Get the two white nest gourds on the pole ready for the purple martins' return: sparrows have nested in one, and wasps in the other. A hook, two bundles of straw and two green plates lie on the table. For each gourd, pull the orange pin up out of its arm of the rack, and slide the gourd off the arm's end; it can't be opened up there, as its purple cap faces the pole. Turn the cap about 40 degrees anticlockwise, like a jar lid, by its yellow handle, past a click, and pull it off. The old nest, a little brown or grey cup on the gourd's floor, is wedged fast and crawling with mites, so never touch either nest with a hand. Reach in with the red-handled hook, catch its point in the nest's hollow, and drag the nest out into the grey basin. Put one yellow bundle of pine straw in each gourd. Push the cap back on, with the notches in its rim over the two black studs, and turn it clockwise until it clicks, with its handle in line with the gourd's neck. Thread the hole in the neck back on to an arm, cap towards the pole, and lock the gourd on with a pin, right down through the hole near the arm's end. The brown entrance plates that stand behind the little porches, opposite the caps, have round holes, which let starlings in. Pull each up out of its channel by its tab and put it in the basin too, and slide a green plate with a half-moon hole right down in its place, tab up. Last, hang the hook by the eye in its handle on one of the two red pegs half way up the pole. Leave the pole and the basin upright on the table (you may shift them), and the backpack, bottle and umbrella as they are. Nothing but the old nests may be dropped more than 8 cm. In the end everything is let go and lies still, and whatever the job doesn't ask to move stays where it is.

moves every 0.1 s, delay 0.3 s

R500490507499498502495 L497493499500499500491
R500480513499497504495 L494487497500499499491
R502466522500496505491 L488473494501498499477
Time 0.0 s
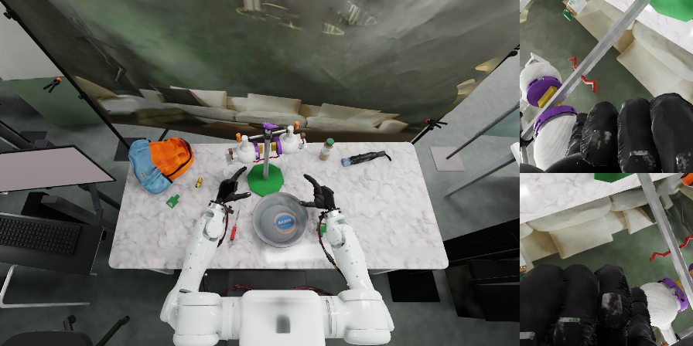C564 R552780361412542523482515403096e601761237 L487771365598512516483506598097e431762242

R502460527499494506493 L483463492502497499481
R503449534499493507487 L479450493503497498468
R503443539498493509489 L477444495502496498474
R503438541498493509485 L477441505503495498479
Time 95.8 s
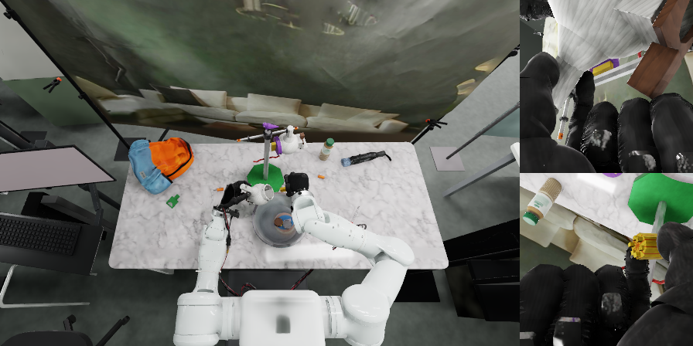C564 R530754356479597508487505401018e613734284 L489760357589455497501497600021e450768242

R494507500
R497502500e497505498
Re498504497
hold
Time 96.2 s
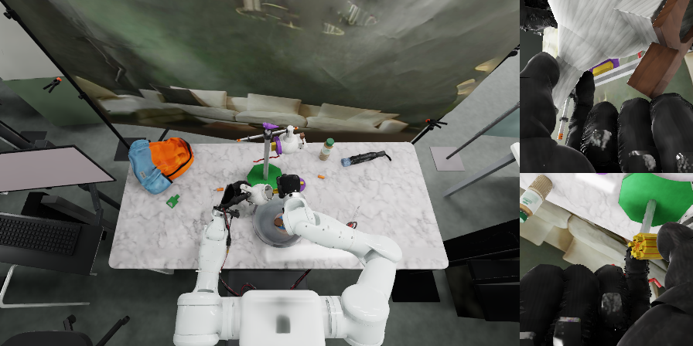C564 R524758355480598507487504401018e607738286 L489760357589455497501497600021e450768242

hold
hold
R494502501
R488506501501500500490
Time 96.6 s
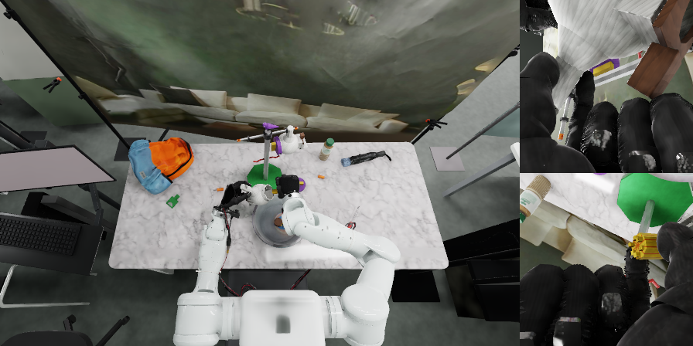C564 R523758355479598507487504401018e606740286 L489760356589455497501497600021e450768242

R484511500
R483515499e481517496
R486514499e482518493
R488512499
R494505501500500500514
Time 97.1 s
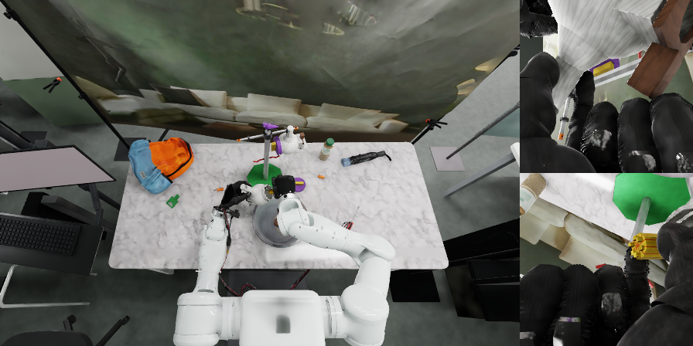C564 R518760356480598508487506401018e602741287 L489760356589455497501497600021e450768242

R498502500500500500513
R500501500500500500508
hold
hold
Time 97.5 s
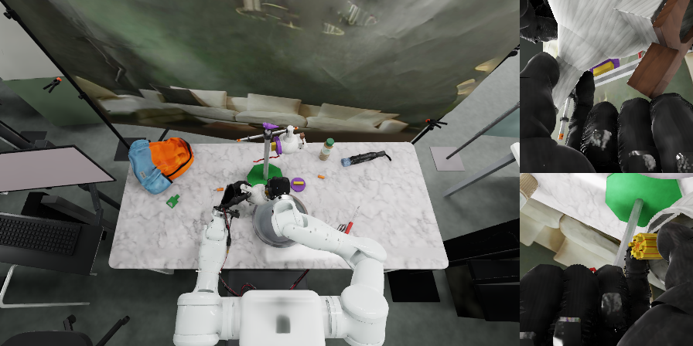C564 R515764356480598508487505401024e597746285 L489760356589455497501497600021e450768242

hold
hold
hold
hold
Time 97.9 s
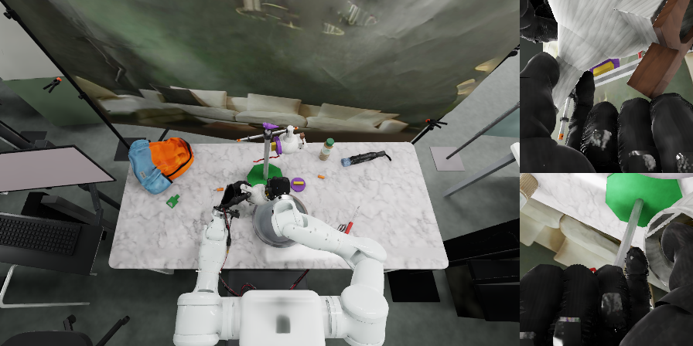C564 R515764356480598508487505401025e598746285 L489760356589455497501497600021e450768242

hold
R506495499
R512490499
R518489502
R520490505501500499500e511500492
R522503512501499497500e511502490
R523516518499498497500
R529533527498498495500
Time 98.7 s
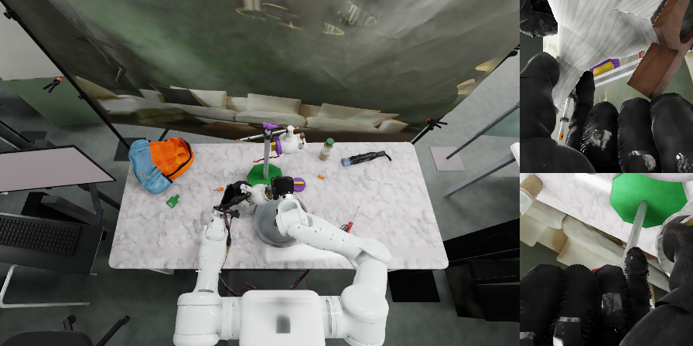C564 R520761356481598507488505401025e602745284 L489760356589455497501497600021e450768242

R532541534498498494500
R534548535497499494500
R534548536498499494500
R534549535497498493505
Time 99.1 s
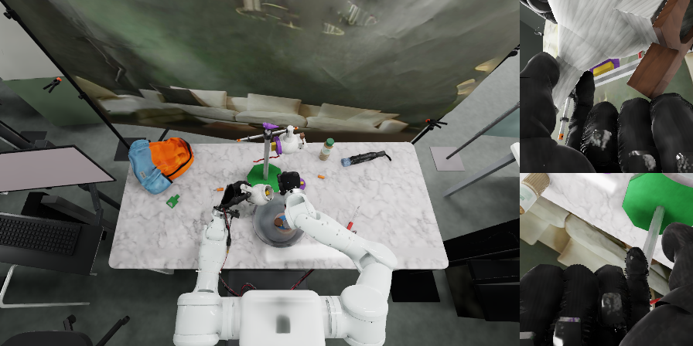C564 R528770365485599506493505400025e605745281 L489760356589455497501497600021e450768242

R532549535497498493505
R528544533498498494500
R525542528498498495500
R519536520498499496500
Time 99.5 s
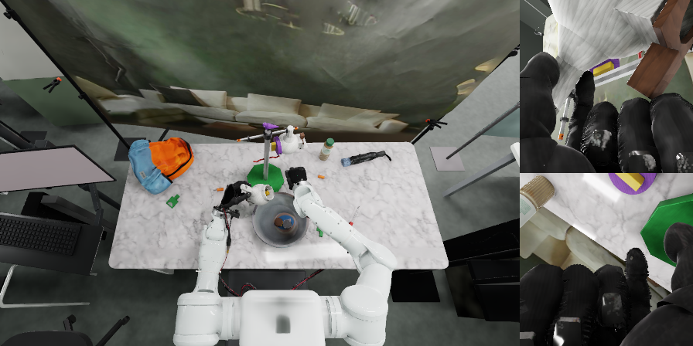C564 R540789379493600503498502400028e604745281 L489760356589455497501497600021e450768242

R514531512498500497500
R506522506
R502517502
R500508501
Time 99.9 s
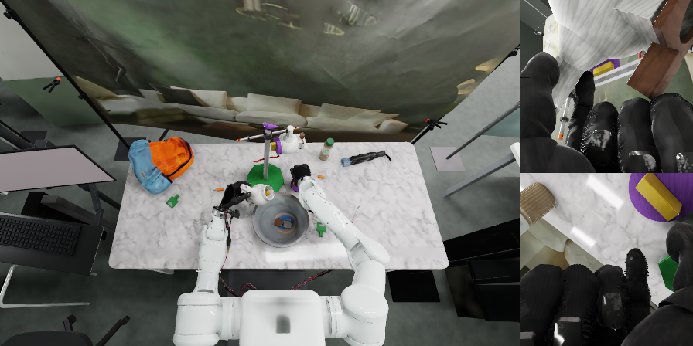C564 R549807390500600500501500400029e598746284 L489760356589455497501497600021e450768242

R500503500
hold
hold
hold
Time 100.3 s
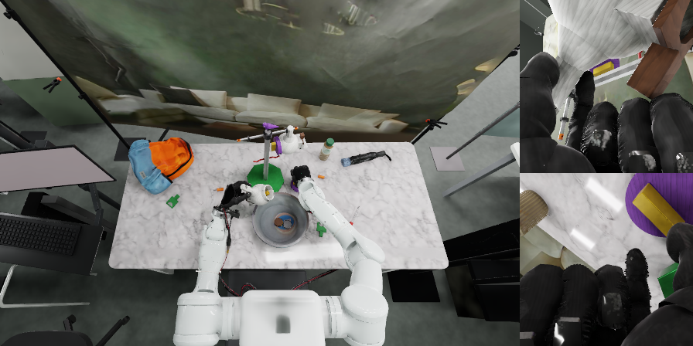C564 R549811390500600500500500400029e596747285 L489760356589455497501497600021e450768242

R501505500500501500500
R502512500500502500500
R502520499
R502524499500502500500
R502520499
R501515499
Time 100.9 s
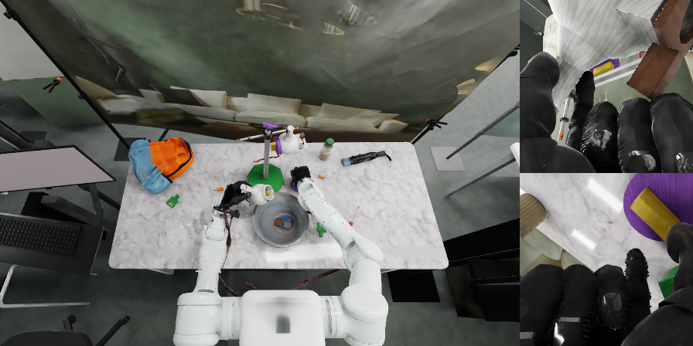C564 R549814390500600500499500400029e594747285 L489760356589455497501497600021e450768242

R501507500499500500470
R501503500499500500470
R501500500500500500494
R501500500500500500494
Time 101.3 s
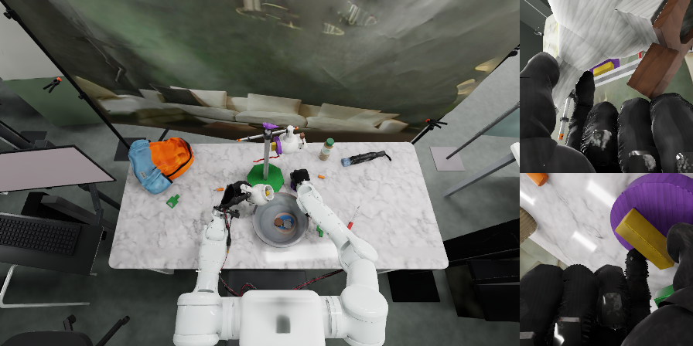C564 R550821390500600500498500400019e591749285 L489760356589455497501497600021e450768242

R500500500500500500494
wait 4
R500491500 L503492500500500505490
R500483500 L506484499500501510490
R498468496503499505494 L509468496502501518490
R495457493505497510494 L513458495502502525490
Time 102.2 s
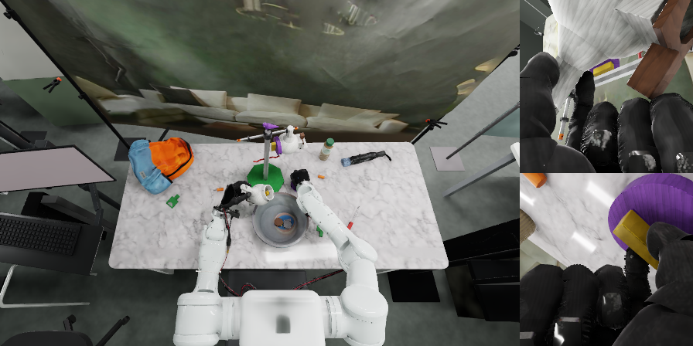C564 R550821390500600499498499400010e591749285 L490759356590457497502497600021e450768242

R492448482509493519494 L515449494504502527490
R487443474512490527494 L515447494504502527490
R488445469513490530494 L514452494504502523490
R487448468514490531494 L513457495504502520490
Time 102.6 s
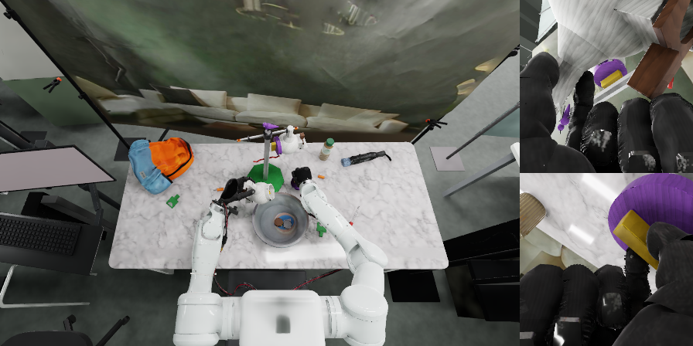C564 R548807387489599504501504400010e600748280 L495748356599484496504499600021e444766241

R488450467513490531494 L510469497502502515490
R489451468513490531494 L508475498502502511490
R489451469513490530494 L504488499501501506490
R489453469513490530494 L501494500
